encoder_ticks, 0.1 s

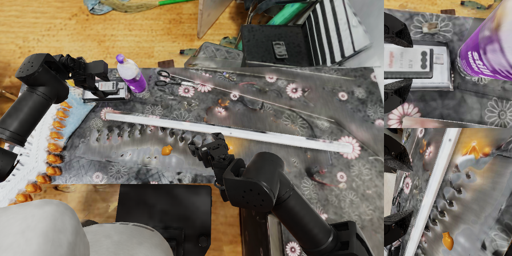R joints 4 -55 12 -137 93 -60 46, 351 -195 143, 52 21 -83, -38 92 0, 67. L joints -49 25 -44 -51 -28 14 -67, 589 236 42, 16 -23 -96, -99 -7 -14, 54. Camera 194 -162 854, 26 1 -96, 4 -100 0
2099,1423,2188,490,3102,1367,2574,67,1491,2329,1544,1473,1727,2208,1286,54

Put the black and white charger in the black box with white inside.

2099,1423,2188,490,3102,1367,2574,68,1487,2322,1542,1492,1728,2197,1294,14
